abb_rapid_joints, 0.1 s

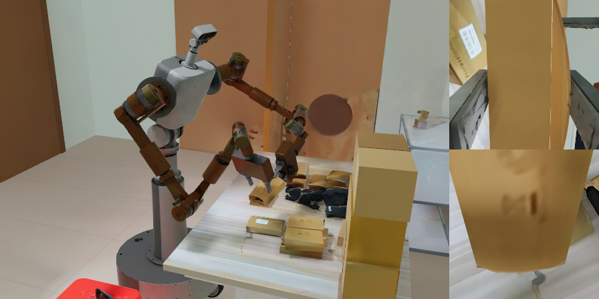R joints 152 -85 -76 -110 33 132 -42, 581 -225 180, 15 39 -91, 94 -34 2, 84. L joints 4 77 -18 -77 -107 29 -40, 612 -131 175, -12 -92 -39, -9 -38 92, 37. Base. Camera 1123 -1677 892, -40 85 -34, 90 43 0
T_ROB_R: MoveAbsJ [151.8,-85.3,-75.8,-110.0,33.1,132.5,-42.0], vmax, fine, tool0;
T_ROB_R: g_MoveTo 83.7;
T_ROB_L: MoveAbsJ [3.6,77.2,-17.9,-77.5,-106.7,29.3,-39.6], vmax, fine, tool0;
T_ROB_L: g_MoveTo 37.2;
Set_base [0.0,0.0,0.0];

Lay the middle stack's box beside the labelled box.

T_ROB_R: MoveAbsJ [151.3,-85.4,-76.1,-109.7,32.8,131.6,-42.2], vmax, fine, tool0;
T_ROB_R: g_MoveTo 84.0;
T_ROB_L: g_MoveTo 35.9;
